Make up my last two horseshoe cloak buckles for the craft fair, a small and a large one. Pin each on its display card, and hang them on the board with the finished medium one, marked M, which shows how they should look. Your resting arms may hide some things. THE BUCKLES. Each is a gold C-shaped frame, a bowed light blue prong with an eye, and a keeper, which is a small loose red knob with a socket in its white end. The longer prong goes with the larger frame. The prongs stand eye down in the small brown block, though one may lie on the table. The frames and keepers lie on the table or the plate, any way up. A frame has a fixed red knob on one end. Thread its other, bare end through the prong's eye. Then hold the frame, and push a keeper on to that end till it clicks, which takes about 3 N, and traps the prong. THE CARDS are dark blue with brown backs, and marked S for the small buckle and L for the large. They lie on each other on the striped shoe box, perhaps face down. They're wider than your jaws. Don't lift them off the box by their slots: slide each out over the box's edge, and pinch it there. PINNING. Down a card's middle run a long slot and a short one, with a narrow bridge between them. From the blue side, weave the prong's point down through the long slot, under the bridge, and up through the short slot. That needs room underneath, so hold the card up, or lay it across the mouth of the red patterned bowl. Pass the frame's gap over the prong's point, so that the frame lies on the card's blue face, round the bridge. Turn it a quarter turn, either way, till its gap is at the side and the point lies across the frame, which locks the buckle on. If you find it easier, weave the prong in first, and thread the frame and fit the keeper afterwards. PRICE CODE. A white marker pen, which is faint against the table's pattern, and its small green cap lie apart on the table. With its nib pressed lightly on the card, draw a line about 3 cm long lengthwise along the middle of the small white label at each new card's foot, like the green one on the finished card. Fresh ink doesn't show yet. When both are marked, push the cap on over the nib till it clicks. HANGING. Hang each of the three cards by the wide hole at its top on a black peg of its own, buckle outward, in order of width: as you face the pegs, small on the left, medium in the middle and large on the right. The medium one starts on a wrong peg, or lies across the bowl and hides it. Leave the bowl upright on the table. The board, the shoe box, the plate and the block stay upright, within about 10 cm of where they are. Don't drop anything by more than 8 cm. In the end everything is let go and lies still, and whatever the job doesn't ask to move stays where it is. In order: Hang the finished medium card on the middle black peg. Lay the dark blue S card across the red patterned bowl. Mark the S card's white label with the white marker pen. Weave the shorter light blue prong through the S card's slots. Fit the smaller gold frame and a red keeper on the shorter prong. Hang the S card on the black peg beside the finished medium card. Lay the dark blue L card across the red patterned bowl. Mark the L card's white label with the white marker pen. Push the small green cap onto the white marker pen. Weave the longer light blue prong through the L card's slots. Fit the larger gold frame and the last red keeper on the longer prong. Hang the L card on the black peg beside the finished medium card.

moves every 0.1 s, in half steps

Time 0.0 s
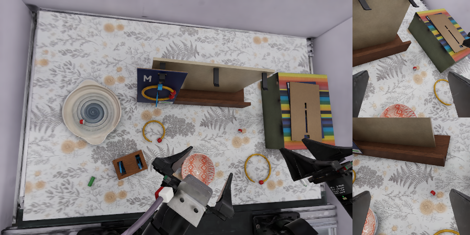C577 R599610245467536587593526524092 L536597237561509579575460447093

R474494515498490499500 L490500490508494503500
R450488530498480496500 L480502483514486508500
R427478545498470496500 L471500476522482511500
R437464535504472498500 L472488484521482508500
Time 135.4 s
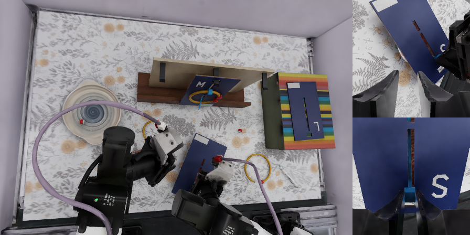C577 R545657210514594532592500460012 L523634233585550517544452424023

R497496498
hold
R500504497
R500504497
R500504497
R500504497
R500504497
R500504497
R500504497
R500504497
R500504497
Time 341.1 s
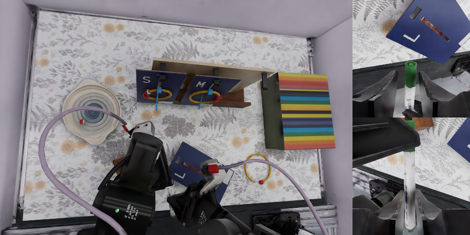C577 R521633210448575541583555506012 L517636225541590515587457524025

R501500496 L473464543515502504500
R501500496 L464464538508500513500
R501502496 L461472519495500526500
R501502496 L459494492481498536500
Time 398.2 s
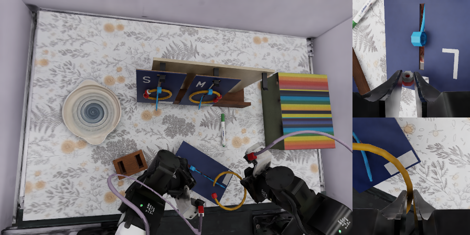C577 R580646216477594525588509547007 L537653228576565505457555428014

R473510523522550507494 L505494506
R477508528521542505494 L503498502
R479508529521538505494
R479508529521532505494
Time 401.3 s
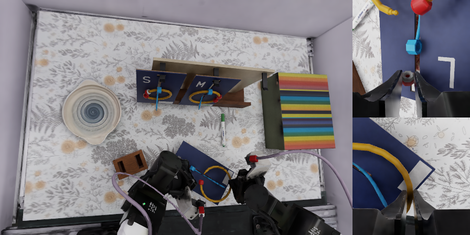C577 R575654215487589543599509511007 L538655227577564502457555429014

R494518505507516510494 L516500505
R490516510507512508494 L512498507
R485514516505508506494 L510498507
R481512519505506504494 L510498507
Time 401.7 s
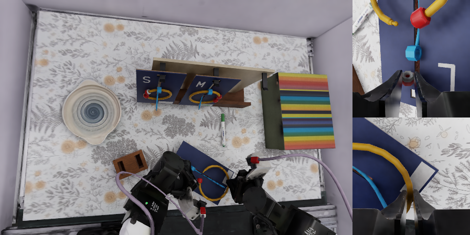C577 R574656215486588546599513506007 L540656226577563501456555429014

R481512519 L510500507
R481514519 L508498509
R482510517 L507498510
R479502519 L506498509
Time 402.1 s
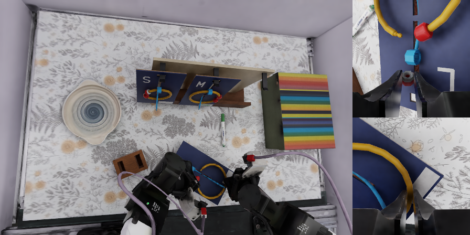C577 R573659215487588545599512505007 L541656225578563501456555430014

R475498521 L507500508
R473494523 L506500509
R473492523 L504498511506496499490
R480490520 L503496512506496499490
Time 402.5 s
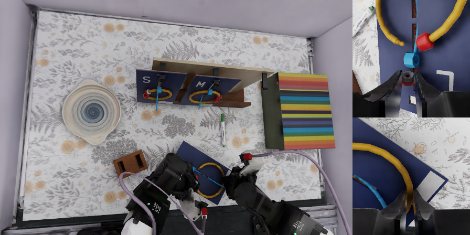C577 R571659216487589545599512505007 L541656225578563501456555430014

R482490517 L502496511506496499490
R485490516 L502496511
R485490516 L503496510
R486492515 L502496507
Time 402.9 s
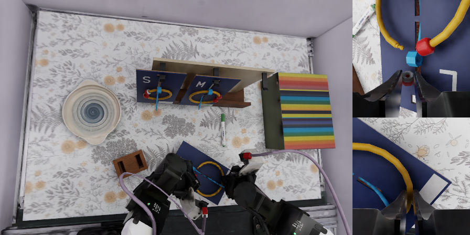C577 R570658217487588546599513505007 L542656226578563503457557430014

R490496510 L502498504
R496498505
hold
hold
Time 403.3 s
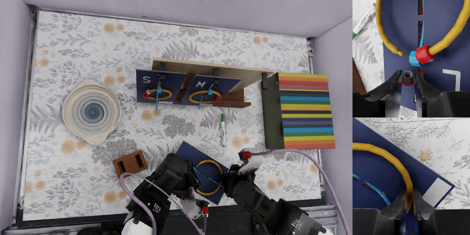C577 R569658218486587547599513504007 L542656227578563504457557430014

hold
R502500501495498496494
R502500504492498494494 L501502498
R502502504488498489494 L501504498
R507508500485496486494 L501504498
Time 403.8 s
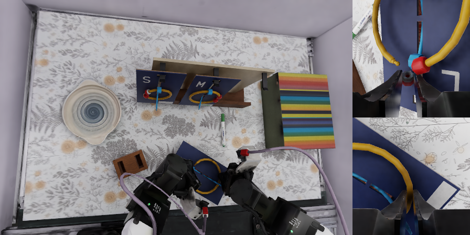C577 R567657220488588546599512504007 L542657226578563504457557430014

R512512494483496482494 L501506498
R513512492483496482494 L503504500
R514508491487496488494 L504504501
R514506491489496492494 L506502499
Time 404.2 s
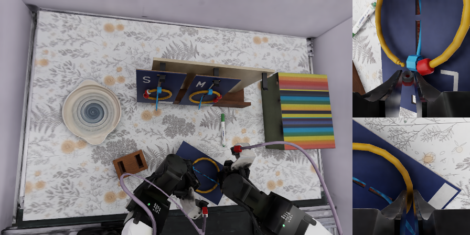C577 R567658220493590543600506505007 L542657226578563504457557430014

R516504489492498494494 L503502500
R514504491492498494494
R513504492492498497494
R510504493492498497494
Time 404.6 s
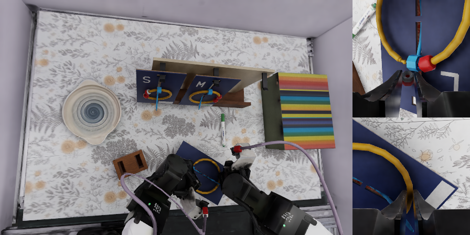C577 R568658219494591541600505505007 L542657226578563504457557430014

R509504494494498498494
R505504496
hold
hold
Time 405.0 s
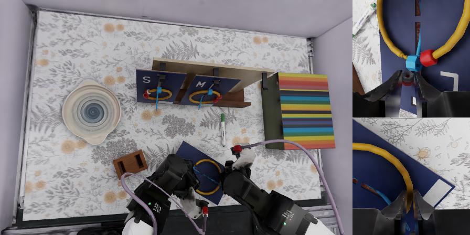C577 R568658219494592539600504506007 L542657226578563504457557430014

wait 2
R498500499
R497500498 L501500498
R495500496
R494500498
R492498497
R491498498
R490496500
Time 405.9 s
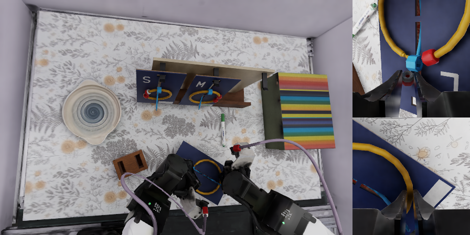C577 R568659219495592538600503506007 L542657226578563504457557430014

R490496500
R491496498
R493496500
R494496498
R494496498
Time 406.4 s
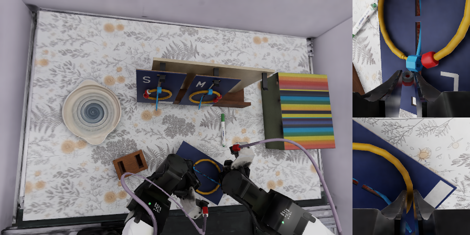C577 R568659219495592538600503506007 L542657226578563504457557430014

R496496499
R496498499
hold
hold
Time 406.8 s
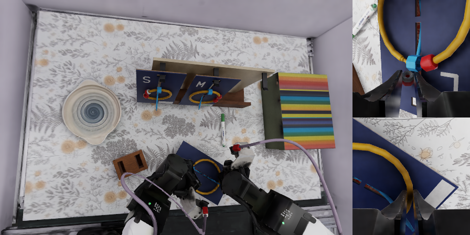C577 R567658219494592538600504505007 L542657226578563504457557430014

hold
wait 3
R500500500 L500502500
R498500499 L500504500
R496500495501498498494
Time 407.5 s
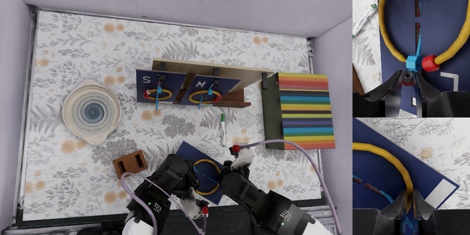C577 R567658219494592539600504505007 L542657226578563503457557430014

R496500495
R496500495
R498500496
hold
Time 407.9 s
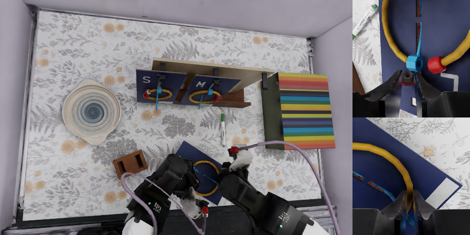C577 R566658218494592539600504506007 L542657226578562504457558431014

R500502497
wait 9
R503500502500498500494
R504500505
R505502506502494501494
R504502508502492501494
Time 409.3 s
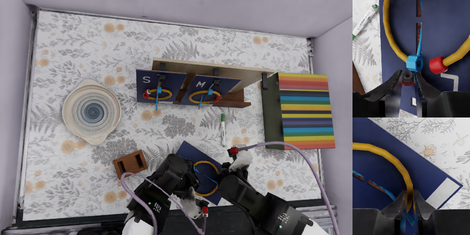C577 R566659218494592539600503507007 L543657226578562504457558431014

R506502509500490503494
R504502508500488503494
R504502508500488503494
R506504509498490503494
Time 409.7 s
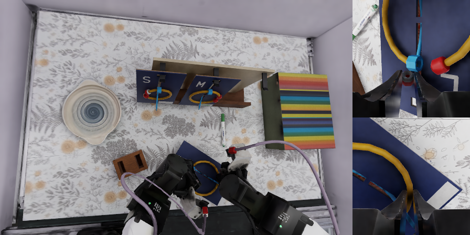C577 R566658219493591540599503511007 L543657226578562504457558431014

R507504508498490503494
R507504508498490503494
R505504506499488504494
R504506505498488506494
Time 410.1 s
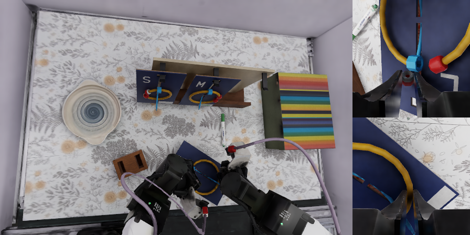C577 R566658220492591540599502515007 L543657226578562504457558431014

R505506506498488506494
R506504505498488506494
R506504505498488506494
R505502504498488506494
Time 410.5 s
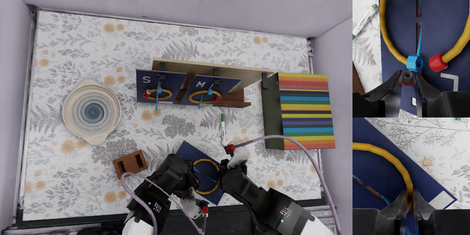C577 R567659221490591539598503518007 L542657226578562504457558431014

R505502504498488506494
R505502504498486506494
R505502504498484506494
R502502504498484506494
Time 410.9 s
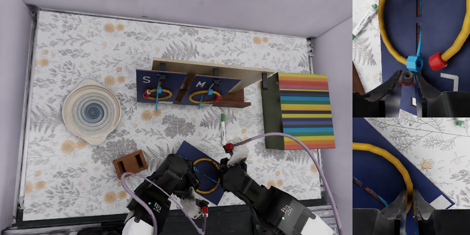C577 R567659222488591539597503523007 L542657226578562504457558431014

R502504501498482506494
R500502503498482506494
R500504503498480506494
R500502503497480508494
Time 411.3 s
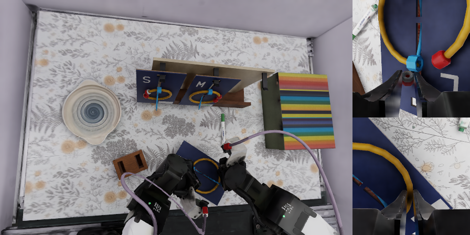C577 R566659223485591538595503530007 L542657226578562504457558431014

R500504503497480508494
R500504503497480508494
R500504503500480507494
R499504502498480509494
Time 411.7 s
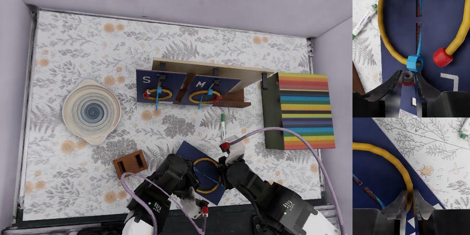C577 R566659224482591537593504536007 L542657226578562504457558431014

R499504502498480509494
R497502500497480508494
R498502499497484508494
R498502496497488508494
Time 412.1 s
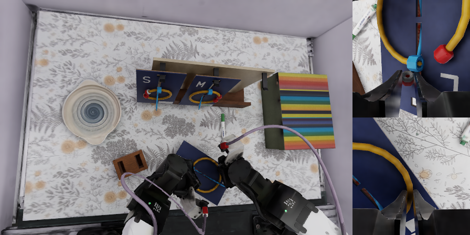C577 R566659225480591536591504541007 L542657226578562504457558431014

R498502496497490508494
R500502497498494506494
R501502498498494506494
R501502498499496504494
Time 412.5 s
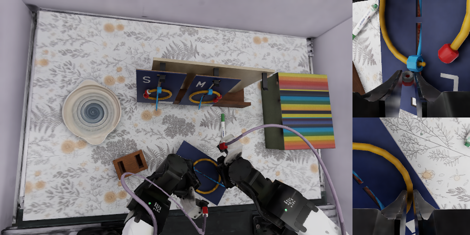C577 R566659224477591534590506544007 L542657226578562504457558431014

hold
hold
hold
hold
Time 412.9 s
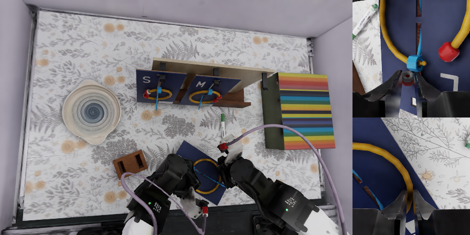C577 R566660224476591534589507545007 L542657226578562504457558431014

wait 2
R500498503501494498494 L500498500
R498498506502488497494
R496496509502482497494
R492496511502478494494
R490496510501476496494
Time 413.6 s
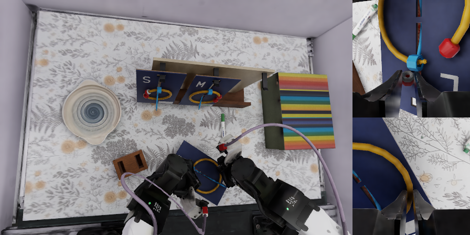C577 R566659225474590534586506551007 L542657226578562504457558431014

R486496509501472496494
R484496511500472497494
R482498514500472497494
R480498513500472497494
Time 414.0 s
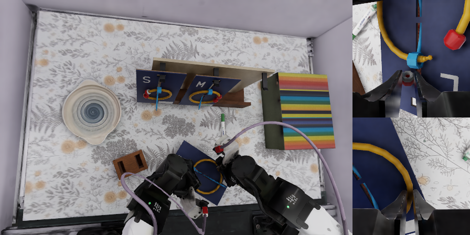C577 R565659226471591531580504560007 L542657226578562504457558431014

R479498512498472499494
R479498512498472499494
R479498512498472499494
R479498512498472499494
